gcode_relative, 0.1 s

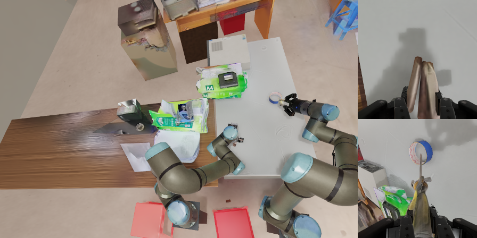R 683 -277 220, 60 47 -65, -75 2 -67, 26. L 492 18 63, 25 -6 -97, -20 -98 0, 40. Camera -21 18 1359, 45 27 -85, 12 -96 -24

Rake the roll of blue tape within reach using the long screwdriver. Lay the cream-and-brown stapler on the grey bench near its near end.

T1 G91 G1 X-21.6 Y-3.4 Z2.3 A-3.3 B-2.1 C4.2 S0.0
T2 G91 G1 X0.3 Y-0.1 Z-7.7 A0.0 B0.0 C0.0 S0.4
